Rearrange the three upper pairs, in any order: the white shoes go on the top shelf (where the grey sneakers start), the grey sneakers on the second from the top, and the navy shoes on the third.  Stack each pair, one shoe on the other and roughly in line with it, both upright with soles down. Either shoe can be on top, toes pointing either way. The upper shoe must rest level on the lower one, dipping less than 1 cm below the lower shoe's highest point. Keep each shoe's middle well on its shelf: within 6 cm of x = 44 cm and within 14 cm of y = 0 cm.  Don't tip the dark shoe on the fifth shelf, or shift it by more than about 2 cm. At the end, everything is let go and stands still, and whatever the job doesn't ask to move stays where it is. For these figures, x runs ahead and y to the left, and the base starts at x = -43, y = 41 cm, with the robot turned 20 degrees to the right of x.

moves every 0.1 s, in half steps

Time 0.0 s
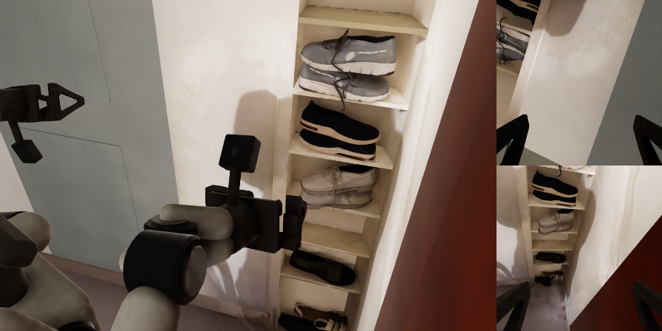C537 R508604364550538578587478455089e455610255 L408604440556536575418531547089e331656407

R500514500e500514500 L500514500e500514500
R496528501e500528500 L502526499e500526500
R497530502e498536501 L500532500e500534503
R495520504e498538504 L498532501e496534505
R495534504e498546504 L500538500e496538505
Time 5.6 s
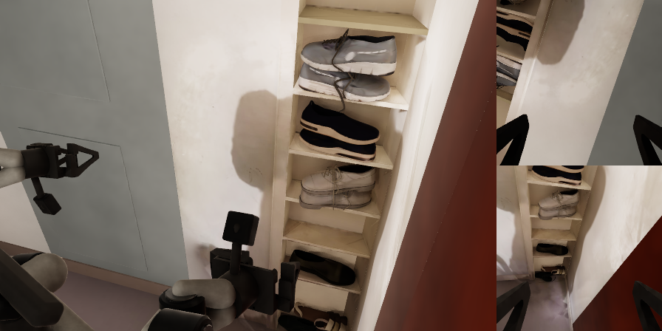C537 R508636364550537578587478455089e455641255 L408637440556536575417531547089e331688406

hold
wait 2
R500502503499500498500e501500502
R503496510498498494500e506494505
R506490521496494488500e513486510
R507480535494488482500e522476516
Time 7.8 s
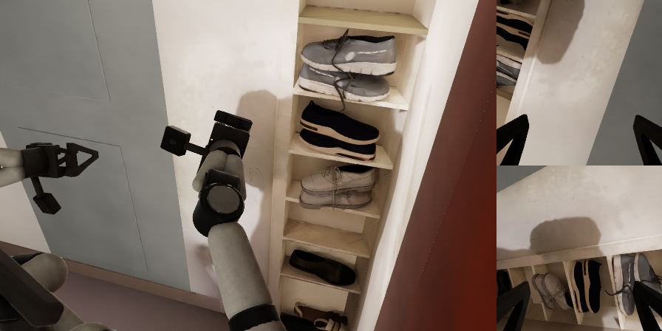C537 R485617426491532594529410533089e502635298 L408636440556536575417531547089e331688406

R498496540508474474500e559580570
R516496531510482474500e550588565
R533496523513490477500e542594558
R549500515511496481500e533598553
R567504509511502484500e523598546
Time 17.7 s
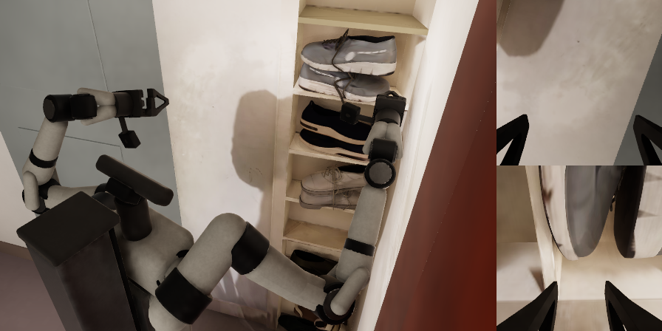C537 R588628489530498595500400498040e541689384 L437636499556536575417531547089e360688465

hold
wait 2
R503500513
R504496525500502500500
R504498535
R508498537
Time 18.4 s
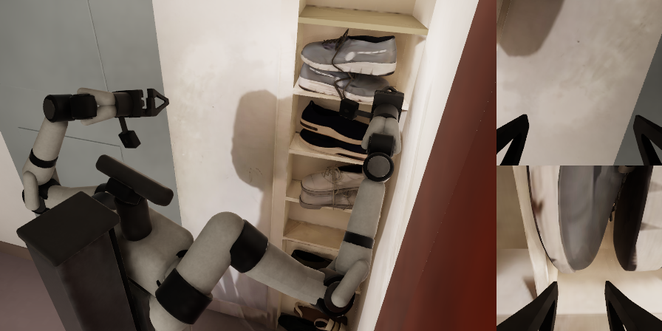C537 R588627494531498595499400498040e541687387 L437636499556536575417531547089e360688465

R513500533
R509502528
R503504520
R502508516
R501508514
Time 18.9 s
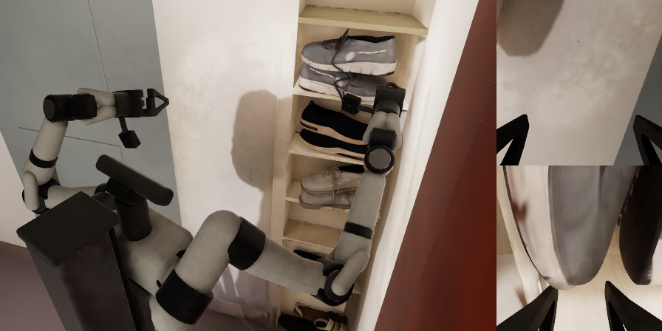C537 R591628500532498595500400498040e541685392 L437636499556536575417531547089e360688465

R502508516
R500498507506502498500
R498490501510502497500
R496490498512500496500
R496488498515498496500
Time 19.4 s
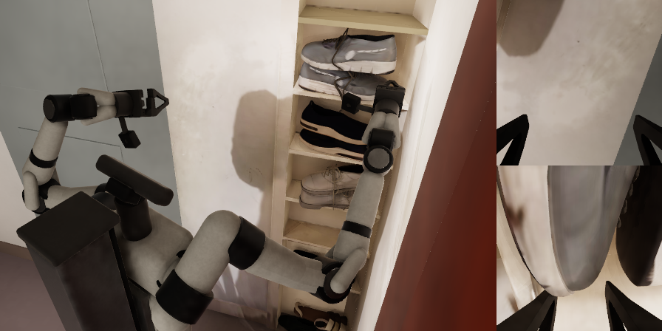C537 R591626501532491594497400492041e540685393 L437636499556536575417531547089e360688465

R496494498509498498500
R496496498
R493498490
R490496480
R485498471
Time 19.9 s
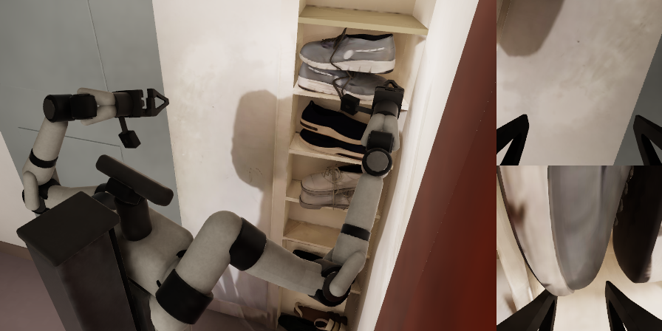C537 R590625499532488594496401489041e540687392 L437636499556536575417531547089e360688465

R481500469
R485502471
R487502477
R495502486
R498502494
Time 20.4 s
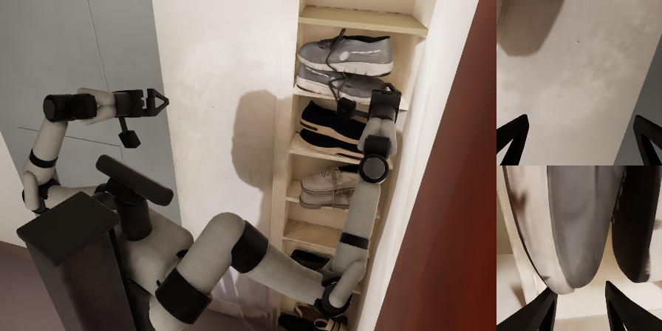C537 R587625494531488594496401489041e540690389 L437636499556536575417531547089e360688465

R499510496501500502520
R498518494501500502520
R492520499500502503512
R488524504499504506500
R476522511497508512500
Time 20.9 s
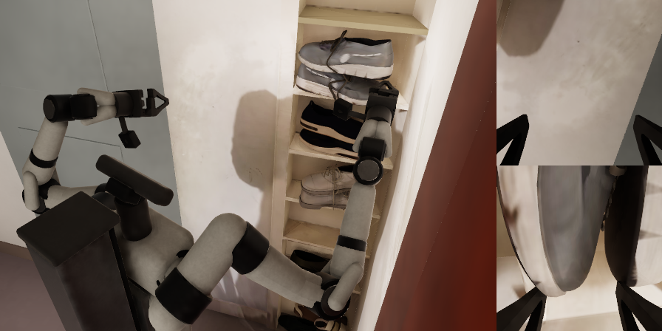C537 R584626494534487593497401488060e539692388 L437636499556536575417531547089e360688465

R459522519495510516500
R456512519495508514500
R469506512497506510500
R484504505499502506500
R494508502
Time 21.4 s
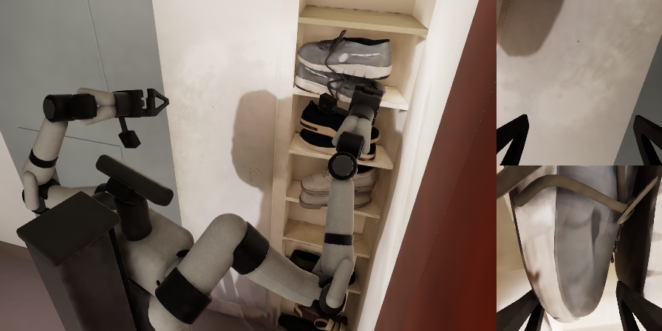C537 R577628497540492591504401490060e538694391 L437636499556536575417531547089e360688465

R498508501
R498506501
R498506501
R498506501
R498504501
R498504501
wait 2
R502504509
R505508516500502500500
R507508512498502501460
R510500500500504500460
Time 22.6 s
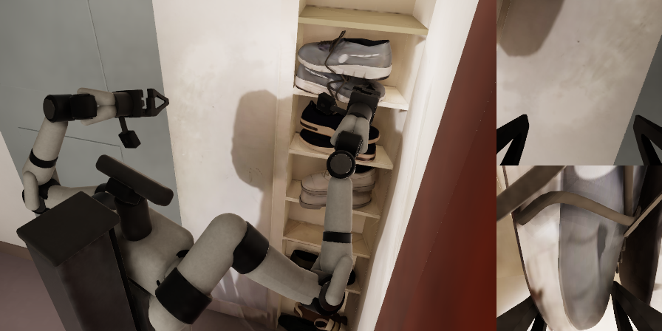C537 R577629499539493592505401490052e538694392 L437636499556536575417531547089e360688465

R509504498500502500460
R509502498500502500460
R509502498500502500460
R508494497
R509482495
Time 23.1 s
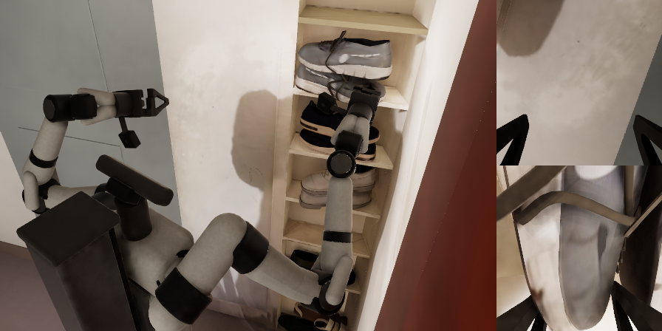C537 R577629499540494592506401491052e538694392 L437636499556536575417531547089e360688465

R505476494
R501468492
R501472492
R501472492
R498478491
